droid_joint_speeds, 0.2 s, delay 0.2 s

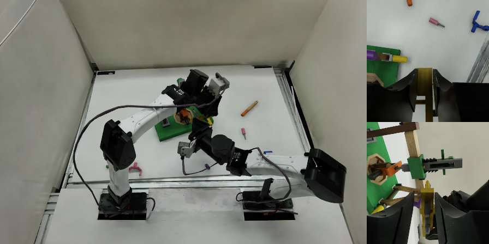R joints 63 72 32 32 21 -74, 253 -3 233, 73 67 -12, 24 -8 97, 29. L joints -45 108 101 -35 20 4, 318 -90 232, 27 -73 -63, -87 -46 16, 21. Camera -191 23 964, 53 2 -85, -1 -100 -3

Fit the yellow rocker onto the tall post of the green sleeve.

[0.00, 0.00, 0.00, -0.01, 0.00, 0.00, 0.66, 0.00, 0.00, 0.00, -0.01, 0.00, 0.00, 1.00]
